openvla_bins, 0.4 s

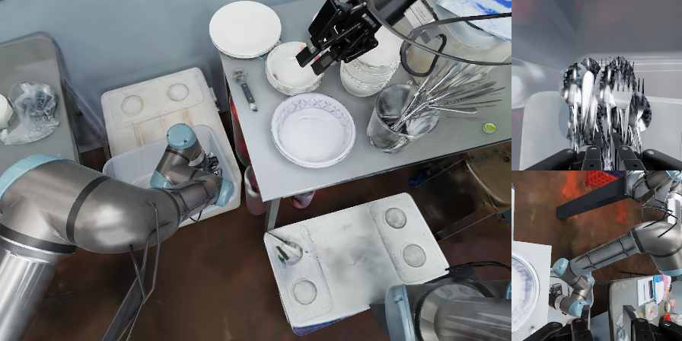R 91 -176 533, -67 49 56, -66 -6 -74, 40. L -184 16 1189, 7 36 93, -91 40 -9, 13. Camera 756, 0 -39 -92

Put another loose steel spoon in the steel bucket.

128 128 128 128 128 128 118 128 129 132 126 121 131 37
